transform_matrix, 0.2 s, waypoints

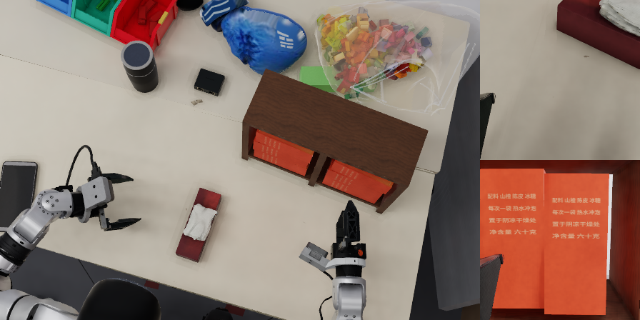R 360 -292 170, 96 28 -1, 1 1 100, 81. L 276 123 89, 44 -76 -48, -86 -51 2, 81. Camera 42 -174 1392, 28 8 -96, 30 -95 0
right matrix: -0.278 0.012 0.960 0.360 0.960 0.010 0.278 -0.292 -0.006 1.000 -0.014 0.170; gripper: 0.081
left matrix: 0.256 -0.859 0.444 0.276 -0.401 -0.512 -0.760 0.123 0.880 0.017 -0.475 0.089; gripper: 0.081

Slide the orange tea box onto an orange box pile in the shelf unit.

right matrix: -0.274 0.006 0.962 0.353 0.962 0.008 0.274 -0.291 -0.006 1.000 -0.008 0.172; gripper: 0.082
left matrix: 0.255 -0.856 0.449 0.276 -0.399 -0.516 -0.758 0.123 0.881 0.014 -0.473 0.089; gripper: 0.082
